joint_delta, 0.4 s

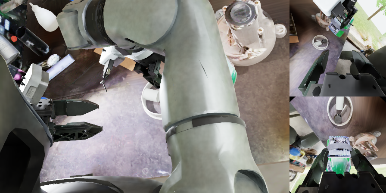R joints -113 -15 96 22 53 83 55, 259 -51 126, -13 -24 -96, 96 -28 -6, 51. L joints -14 46 10 -32 -43 71 -59, 192 82 147, 11 -89 -45, -78 -36 52, 61. Camera -27 -202 705, 38 31 -87, 0 -94 -34

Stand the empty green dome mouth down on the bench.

R553588678614471486584459 L500500500500500500500501
